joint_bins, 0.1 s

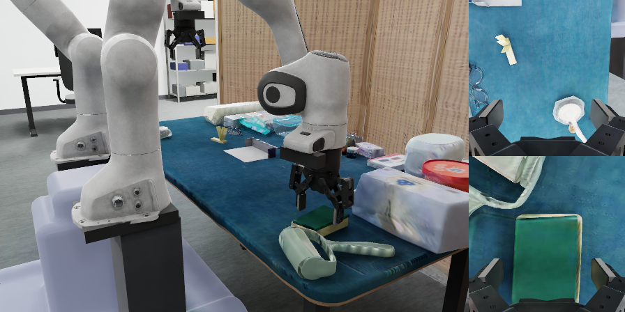R joints -11 15 -26 -152 24 164 62, 303 -528 37, 0 1 -100, -22 98 1, 85. L joints -1 -40 1 -153 1 113 46, 335 250 319, -1 0 -100, -100 3 1, 85. Camera -219 -1110 411, 46 84 -30, 87 -48 -1

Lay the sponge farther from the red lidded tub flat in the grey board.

126 130 131 128 131 130 126 242 128 128 128 128 128 128 128 255
